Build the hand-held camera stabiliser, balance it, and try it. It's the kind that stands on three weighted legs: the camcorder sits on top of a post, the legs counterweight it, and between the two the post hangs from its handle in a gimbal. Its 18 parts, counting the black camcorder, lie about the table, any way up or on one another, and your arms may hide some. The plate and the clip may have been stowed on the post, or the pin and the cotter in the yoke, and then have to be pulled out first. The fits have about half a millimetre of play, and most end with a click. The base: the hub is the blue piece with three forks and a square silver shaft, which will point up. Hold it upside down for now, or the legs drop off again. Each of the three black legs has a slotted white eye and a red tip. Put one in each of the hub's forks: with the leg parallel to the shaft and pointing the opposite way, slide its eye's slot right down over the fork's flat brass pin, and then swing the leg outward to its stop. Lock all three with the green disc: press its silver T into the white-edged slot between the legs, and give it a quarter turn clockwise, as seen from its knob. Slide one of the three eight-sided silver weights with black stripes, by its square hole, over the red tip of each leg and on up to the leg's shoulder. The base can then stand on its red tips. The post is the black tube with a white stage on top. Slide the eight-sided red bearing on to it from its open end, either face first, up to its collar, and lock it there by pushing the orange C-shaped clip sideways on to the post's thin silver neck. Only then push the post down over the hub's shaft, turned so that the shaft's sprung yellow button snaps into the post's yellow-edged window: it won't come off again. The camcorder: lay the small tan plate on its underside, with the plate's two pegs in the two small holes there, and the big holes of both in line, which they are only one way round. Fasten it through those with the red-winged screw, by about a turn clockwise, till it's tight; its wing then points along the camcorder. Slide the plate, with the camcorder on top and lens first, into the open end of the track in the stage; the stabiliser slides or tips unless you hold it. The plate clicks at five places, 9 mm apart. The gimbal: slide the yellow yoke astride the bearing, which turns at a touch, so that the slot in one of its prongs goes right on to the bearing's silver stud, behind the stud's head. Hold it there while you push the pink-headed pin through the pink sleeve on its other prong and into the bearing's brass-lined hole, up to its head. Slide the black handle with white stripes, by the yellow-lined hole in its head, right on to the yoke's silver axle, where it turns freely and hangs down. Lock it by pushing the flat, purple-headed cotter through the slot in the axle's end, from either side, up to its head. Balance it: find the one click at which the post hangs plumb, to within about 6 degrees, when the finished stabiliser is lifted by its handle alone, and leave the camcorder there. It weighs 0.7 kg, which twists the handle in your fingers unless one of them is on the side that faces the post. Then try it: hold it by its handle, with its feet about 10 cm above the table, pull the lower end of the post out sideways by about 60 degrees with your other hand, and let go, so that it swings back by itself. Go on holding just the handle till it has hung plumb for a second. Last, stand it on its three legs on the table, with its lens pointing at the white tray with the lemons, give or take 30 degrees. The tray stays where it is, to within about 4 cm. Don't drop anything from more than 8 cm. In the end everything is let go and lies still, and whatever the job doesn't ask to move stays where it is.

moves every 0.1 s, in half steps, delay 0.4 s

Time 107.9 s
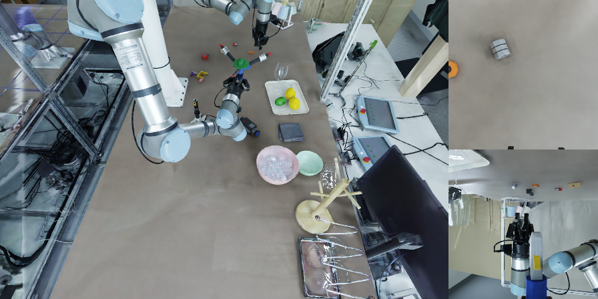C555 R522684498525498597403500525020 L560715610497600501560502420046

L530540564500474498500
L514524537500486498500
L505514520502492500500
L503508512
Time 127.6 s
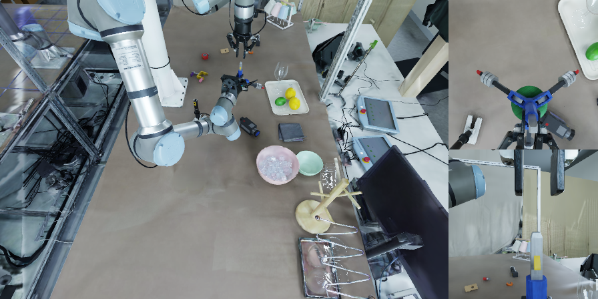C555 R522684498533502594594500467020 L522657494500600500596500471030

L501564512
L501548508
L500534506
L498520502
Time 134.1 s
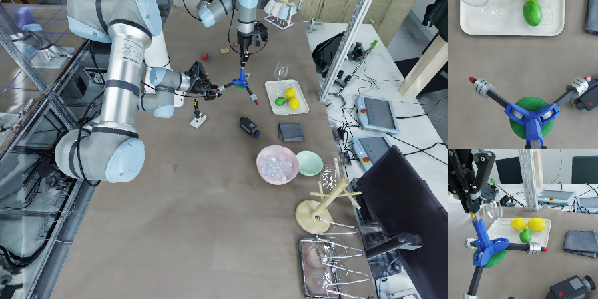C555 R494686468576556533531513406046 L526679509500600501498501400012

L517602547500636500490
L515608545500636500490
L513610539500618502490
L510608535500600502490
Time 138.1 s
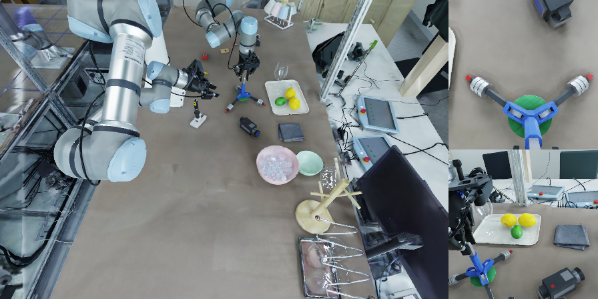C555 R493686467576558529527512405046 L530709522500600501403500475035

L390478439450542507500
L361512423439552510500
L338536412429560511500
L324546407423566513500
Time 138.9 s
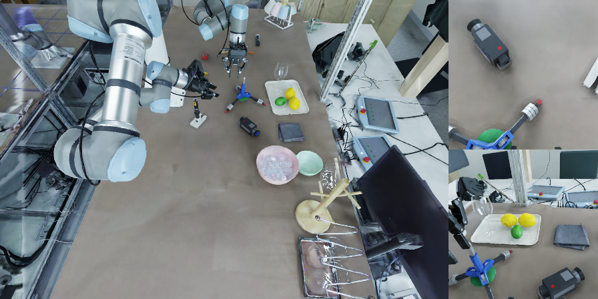C555 R493686467576558529527512405046 L510700509491595469400492505040

L339526430433558510500
L385518453452542507500
L424512473468528504500
L457504485482516503500
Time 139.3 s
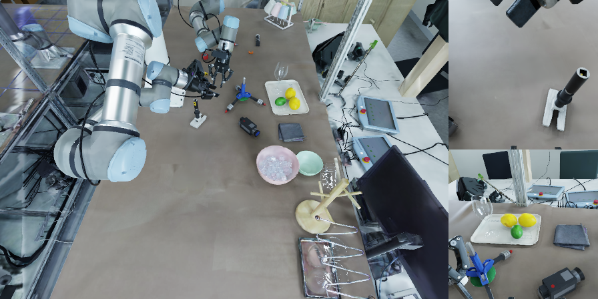C555 R493686467576558529527512405046 L487705496473578444407493536040

L480502493490508501500
L490502497
L496500498
hold
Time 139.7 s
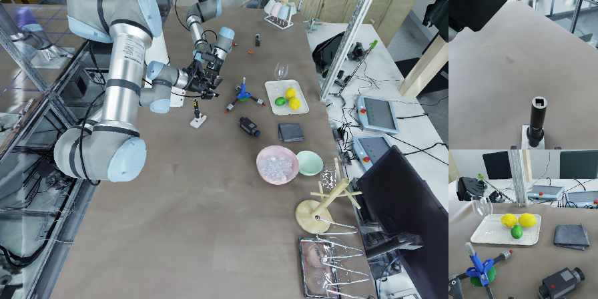C555 R493686467576558529527512405046 L474707490460566436415499552040

hold
hold
hold
L482508473
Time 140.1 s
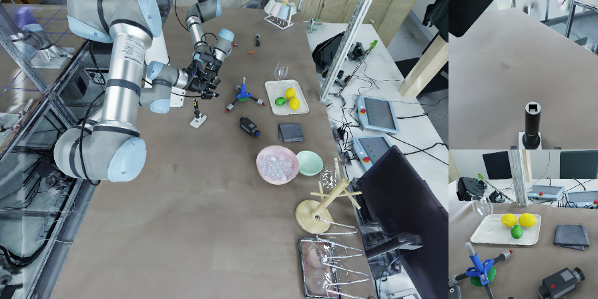C555 R493686467576558529527512405046 L473707490459564435416501554040

L464516446
L455526429
L451534423
L455540429
L460542436
L471534456
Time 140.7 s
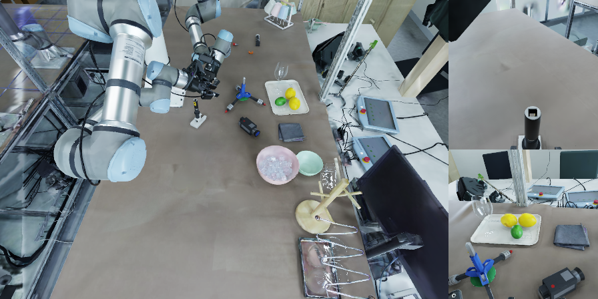C555 R493686467576558529527512405046 L470708486459564435416501554040

L482524471
L491514485
L495506492
L498502496
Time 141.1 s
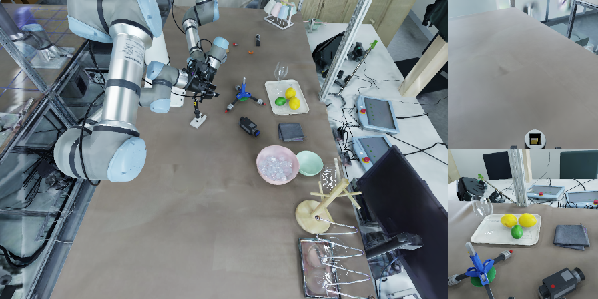C555 R493686467576558529527512405046 L465713478459564435416500554040

hold
hold
hold
hold
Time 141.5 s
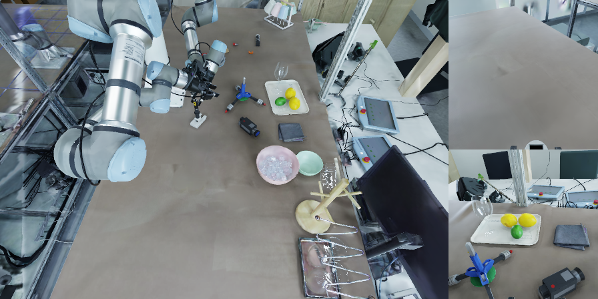C555 R493686467576558529527512405046 L464715476459564435416500554040

L502500500502500500460
L502500500502500500460
L500500500502500500460
hold
L500498500500500500467
L500498500498500500478
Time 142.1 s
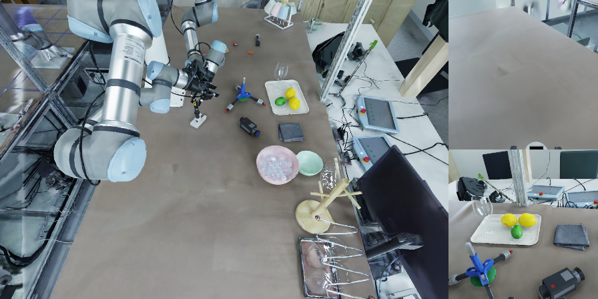C555 R493686467576558529527512405046 L463715476459565435415500553040

L500498500498500500478
L500498500498500500478
hold
hold
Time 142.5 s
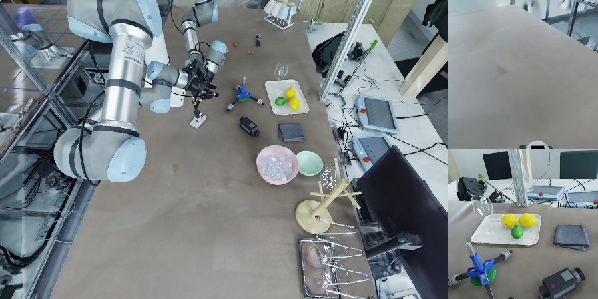C555 R493686467576558529527512405046 L463715476459565436415500553023

L502504502
L502504502
L502480502
L502456502
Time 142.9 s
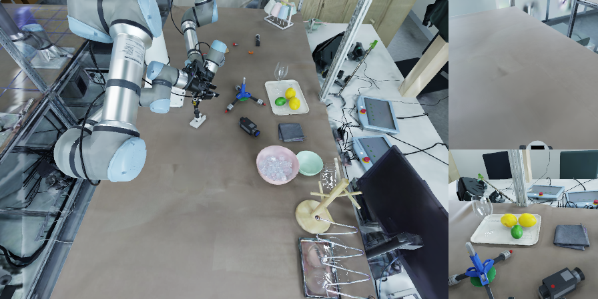C555 R493686467576558529527512405046 L463714476459564435416501554022

L513424509504492506490
L525398516505484510490
L558388528510466523490
L591386536512452533490
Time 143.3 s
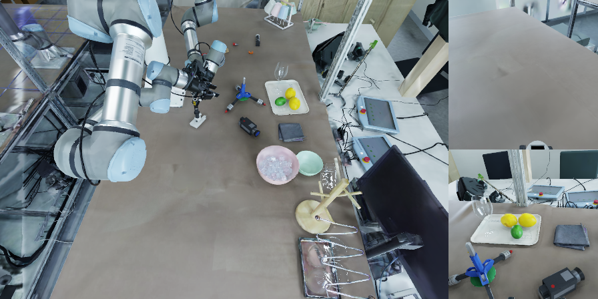C555 R493686467576558529527512405046 L463713476459564435416500553022

L624392534515438543490
L650396530515430551490
L669402517515428553490
L681406506515428553490
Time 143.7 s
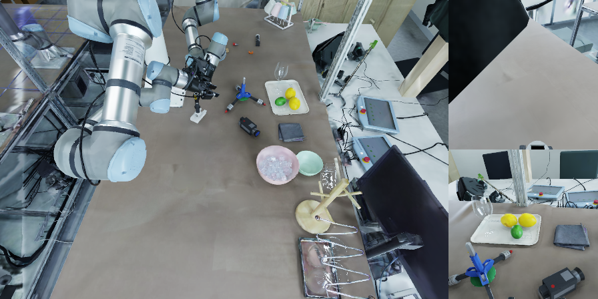C555 R493686467576558529527512405046 L468702478461564433411494546022

L686410490515430551490
L689410478515432549490
L688414468515436545490
L686418460515440543490
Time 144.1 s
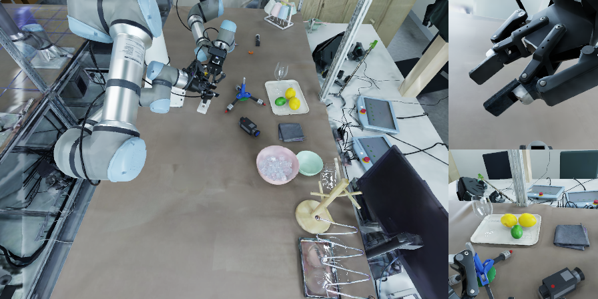C555 R493686467576558529527512405046 L486690481469561427406472517022

L670426457512448537490
L651434456510456531490
L608452467505470522490
L571466477503480514490
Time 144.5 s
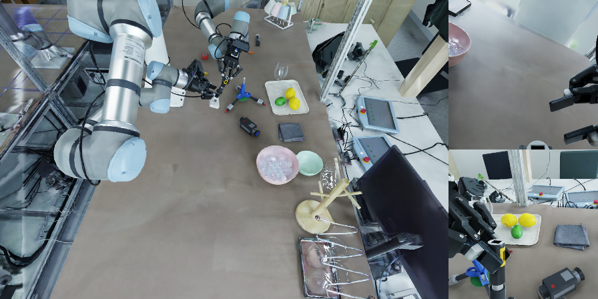C555 R493686467576558529527512405046 L509680479477561424412453489022

L539480485503490508490
L519488491500494504490
L508492495
L504492496
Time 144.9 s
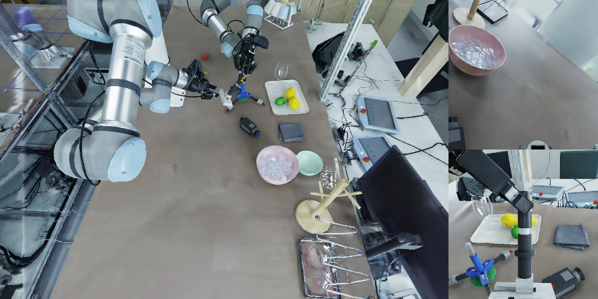C555 R493686467576558529527512405046 L526674474483561423422444472022

L502494498
L500496498
hold
hold
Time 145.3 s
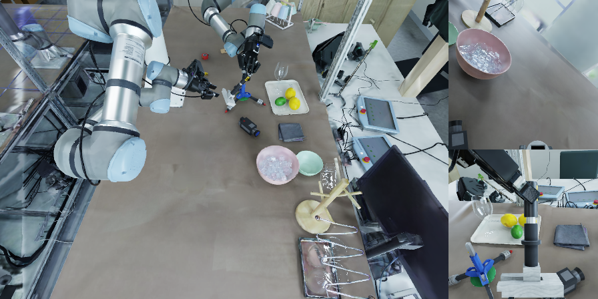C555 R493686467576558529527512405046 L528673473484561423424442470022

hold
R512508505
R527514508500498498500
R547524515
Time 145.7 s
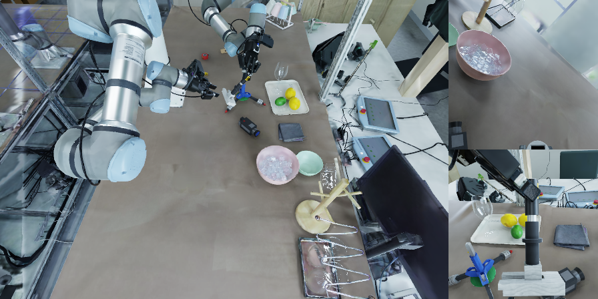C555 R493686467576558529527512405046 L528672473484561422424442470022

R561530520
R570532526502496498500
R574534527
R568532526
R560530524
R551528521
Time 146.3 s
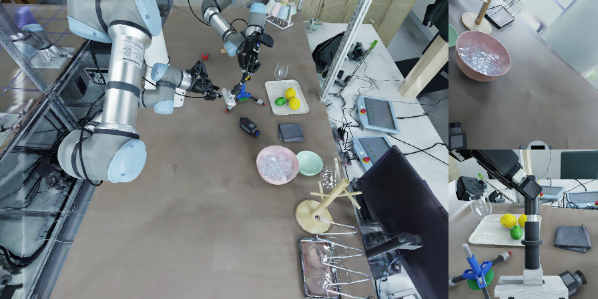C555 R499689469576558529528512405046 L528671473484561422424443470022

R545526519
R539524518
R535520516
R525514510
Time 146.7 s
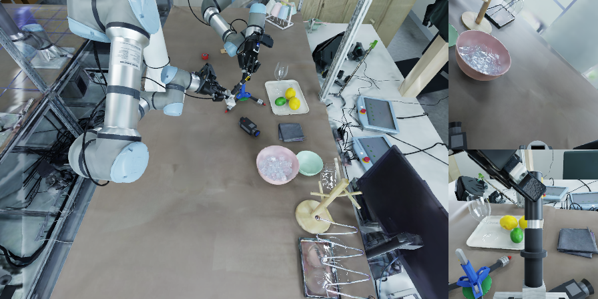C555 R507693472576557530529512405046 L528672473484561423424442470022

R516508507
R508504505
R504502504
hold
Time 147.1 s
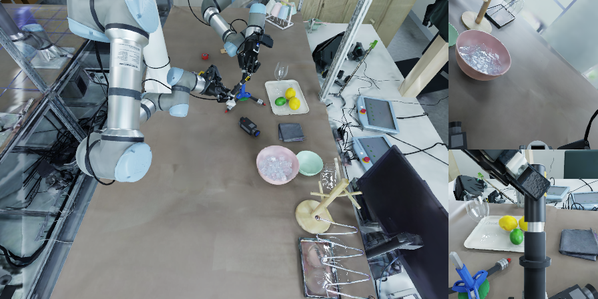C555 R511696473576557530529512405046 L528672473484561423424442470022

hold
hold
hold
hold
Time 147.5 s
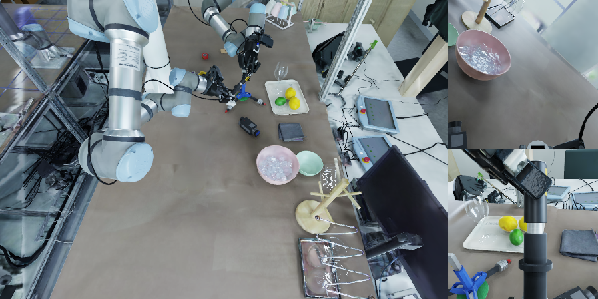C555 R512697474576557530529512405046 L528672473484561423424442470022

hold
R500498500500500500460
R500500500498500500460
R500500500498500500460
hold
